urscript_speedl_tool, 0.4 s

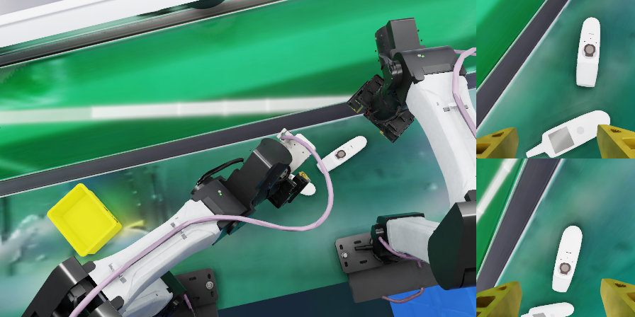R 200 748 292, -5 99 10, 71 11 -69, 57. L 33 769 206, 47 75 47, 70 2 -71, 57. Camera 877, -8 96 28, 100 9 0

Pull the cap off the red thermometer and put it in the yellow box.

speedl(in_tool([-0.002, 0.005, 0.048, -0.11, -0.20, 0.24]), a=5) # right
rq_move(105) # right
speedl(in_tool([-0.020, 0.046, 0.087, -0.17, -0.04, 0.14]), a=5) # left
rq_move(104) # left
